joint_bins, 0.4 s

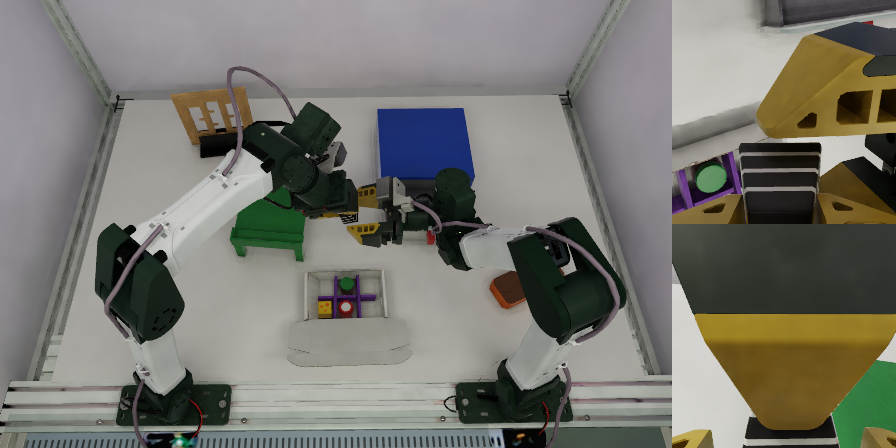R joints 22 98 40 50 -64 -15, 296 -22 172, 6 100 -7, 99 -5 12, 47. L joints -39 104 99 -62 19 -39, 294 -3 194, 9 -48 -87, -10 -87 48, 23. Camera -168 6 954, 50 0 -87, -1 -100 -1

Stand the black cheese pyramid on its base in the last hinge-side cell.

103 105 118 95 109 111 131 128 127 127 128 128 128 50
